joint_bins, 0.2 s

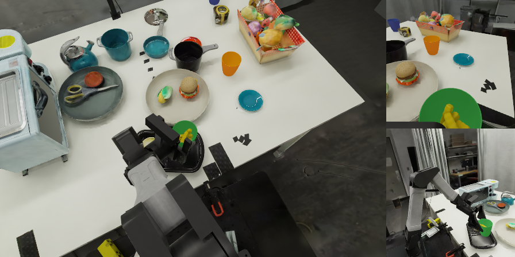R joints 8 111 54 0 67 53, 389 -88 119, 34 -88 -32, -93 -37 2, 72. Camera 149 0 758, 36 -18 -91, -46 -89 0

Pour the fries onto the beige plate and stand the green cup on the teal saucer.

128 127 129 127 128 127 193
